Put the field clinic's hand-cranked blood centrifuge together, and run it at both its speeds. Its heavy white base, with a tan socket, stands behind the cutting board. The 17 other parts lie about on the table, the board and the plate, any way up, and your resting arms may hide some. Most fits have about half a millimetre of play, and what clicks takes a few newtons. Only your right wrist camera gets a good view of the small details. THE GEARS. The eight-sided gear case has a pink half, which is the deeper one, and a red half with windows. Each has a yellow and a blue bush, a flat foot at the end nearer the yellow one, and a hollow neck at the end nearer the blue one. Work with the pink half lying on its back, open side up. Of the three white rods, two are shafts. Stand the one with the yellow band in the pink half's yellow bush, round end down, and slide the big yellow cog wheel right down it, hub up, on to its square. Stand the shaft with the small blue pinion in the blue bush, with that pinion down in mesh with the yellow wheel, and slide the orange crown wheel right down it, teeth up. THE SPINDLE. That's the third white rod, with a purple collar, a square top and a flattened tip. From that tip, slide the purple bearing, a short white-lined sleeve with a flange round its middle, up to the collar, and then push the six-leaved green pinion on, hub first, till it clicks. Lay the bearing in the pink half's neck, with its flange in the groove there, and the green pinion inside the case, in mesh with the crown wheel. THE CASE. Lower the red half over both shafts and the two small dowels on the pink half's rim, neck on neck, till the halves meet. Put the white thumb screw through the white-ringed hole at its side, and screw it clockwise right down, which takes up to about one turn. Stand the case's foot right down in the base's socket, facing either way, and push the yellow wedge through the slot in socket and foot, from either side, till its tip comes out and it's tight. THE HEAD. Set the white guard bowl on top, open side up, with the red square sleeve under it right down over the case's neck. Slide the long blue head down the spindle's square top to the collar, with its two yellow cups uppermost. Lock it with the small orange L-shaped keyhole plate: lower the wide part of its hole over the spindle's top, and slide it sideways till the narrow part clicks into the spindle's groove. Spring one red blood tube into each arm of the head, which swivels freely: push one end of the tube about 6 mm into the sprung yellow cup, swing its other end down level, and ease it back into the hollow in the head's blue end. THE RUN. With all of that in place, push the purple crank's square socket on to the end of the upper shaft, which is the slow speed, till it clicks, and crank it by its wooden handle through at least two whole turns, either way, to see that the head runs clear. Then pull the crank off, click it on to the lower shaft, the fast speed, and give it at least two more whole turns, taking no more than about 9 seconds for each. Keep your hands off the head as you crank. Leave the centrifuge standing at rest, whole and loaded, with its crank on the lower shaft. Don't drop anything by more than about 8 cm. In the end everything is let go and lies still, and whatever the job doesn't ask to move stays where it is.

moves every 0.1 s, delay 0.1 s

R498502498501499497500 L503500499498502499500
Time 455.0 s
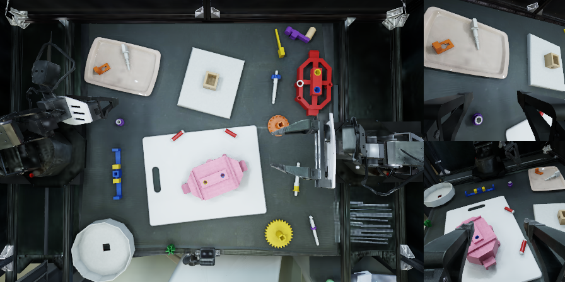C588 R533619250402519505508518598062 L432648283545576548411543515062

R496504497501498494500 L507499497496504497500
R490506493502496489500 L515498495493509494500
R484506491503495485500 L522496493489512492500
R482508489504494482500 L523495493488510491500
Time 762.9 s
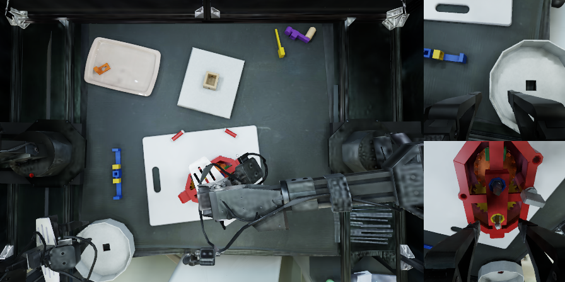C588 R499647226492600495550499413046 L416657194540591506483501598036

R500516500
R501512500
R501511500
R501510500
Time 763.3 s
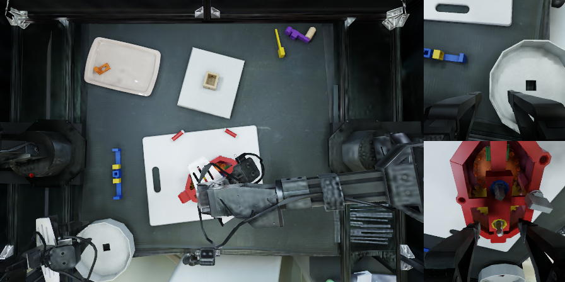C588 R498652226492600495550500413046 L416657194540591506483501598036

R501511500
R501508500
R501509499
R501510499
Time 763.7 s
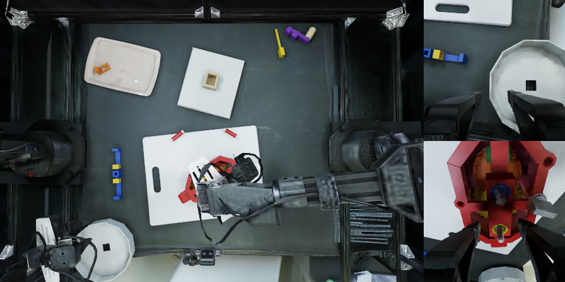C588 R498654226492600495550500413046 L416657194540591506483501598036

R502508499
R502505500
R502503499500499500460
R502503500500499500460
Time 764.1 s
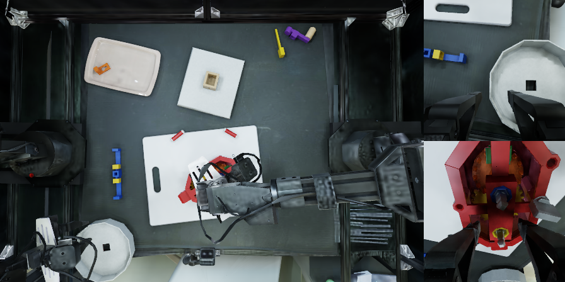C588 R498655226492600495550500413040 L416657194540591506483501598036

R502503500500499499467
R502502500500499500474
R502502500500499500474
R502502500500499500474
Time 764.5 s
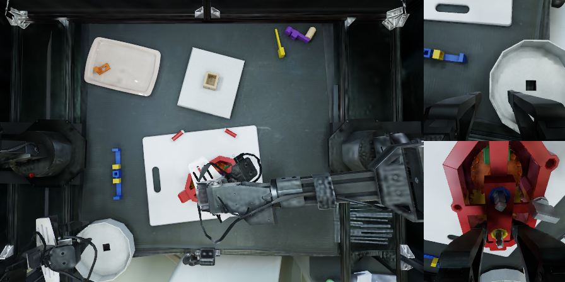C588 R498656225492600494550499413028 L416657194540591506483501598036

R502502500
R502502499
R502502500
R502501500
R502501499
R502502499
R502502500
R502502500
R502502500
R502502500
R502501500
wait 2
R501495499
R501489500
R501477501
R500465501501499501490
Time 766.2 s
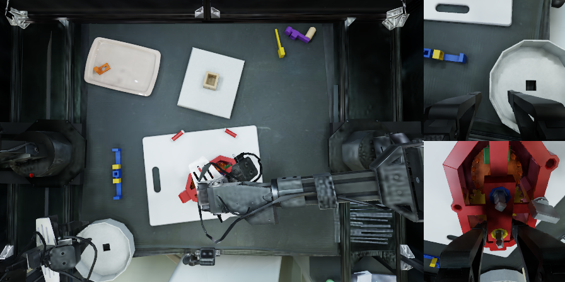C588 R499655226493600495551499414028 L416657194540591506483501598036

R497460505501496506490
R494458509502493510490
R494466514503489513490
R497475520505487515490
